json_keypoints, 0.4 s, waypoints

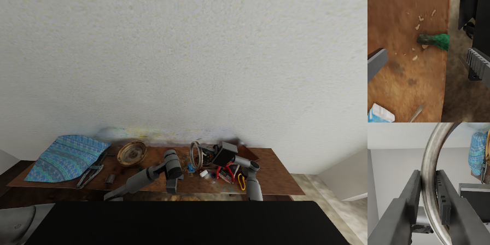R 494 -85 276, 24 95 20, 2 20 -98, 13. L 387 60 64, 0 0 -100, -100 4 0, 74. Base. Camera 139 1 753, 77 0 -64, 0 -100 0
{"right": {"points": [465.5, -199.0, 252.6, 493.9, -88.2, 292.5, 494.5, -81.6, 259.8]}, "left": {"points": [386.4, 60.3, 184.4, 340.1, 62.0, 64.2, 433.6, 58.0, 64.5]}, "base": [0.0, 0.0, 0.000]}

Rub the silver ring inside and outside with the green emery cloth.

{"right": {"points": [459.0, -214.7, 249.5, 497.1, -109.7, 294.5, 496.0, -103.1, 275.7]}, "left": {"points": [386.0, 58.0, 163.6, 340.3, 60.6, 43.5, 432.4, 56.3, 43.8]}, "base": [0.0, 0.0, -0.001]}
